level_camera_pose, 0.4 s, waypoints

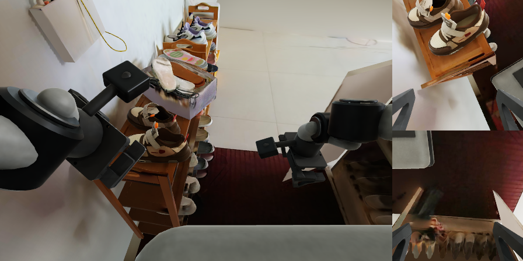R 248 449 285, 1 100 1, 2 -1 100, 89. L -144 246 210, 1 83 56, 78 34 -53, 89. Base. Camera 471, -1 72 69, 100 2 0
R562612321501600501502499600089 L464561303501583556578534447089 B500500500

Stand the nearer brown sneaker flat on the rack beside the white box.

B521502493
